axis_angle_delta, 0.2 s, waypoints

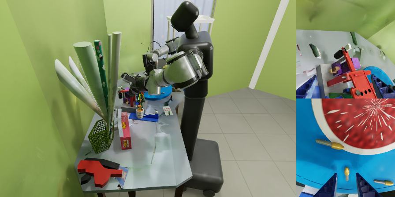R 267 -142 84, -13 18 -98, -83 -56 1, 29. L 379 173 298, 72 -53 -44, -21 -78 59, 82. Camera 58 1124 886, 17 -81 -57, -98 -20 0

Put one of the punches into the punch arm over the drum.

right position: -0.1 0.0 -0.5; rotation: -0.73 0.66 0.18 0.2; gripper: 3.0
left position: 0.0 0.0 0.0; rotation: 0.87 -0.42 0.25 0.1; gripper: 8.2
